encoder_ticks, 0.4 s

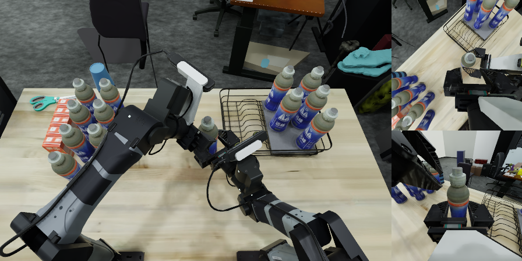R joints 24 81 22 52 -9 -1, 366 -54 174, 83 54 -12, 54 -84 0, 63. L joints -35 93 101 -59 8 9, 337 -22 278, 42 -47 -78, -74 -68 1, 69. Camera -2 -5 848, 50 -2 -86, -1 -100 1
2317,2968,2294,2642,1947,2035,63,1648,3107,3193,1373,2141,2155,69

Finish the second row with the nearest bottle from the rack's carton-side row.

2317,2967,2303,2634,1952,2034,22,1647,3110,3207,1369,2159,2172,68
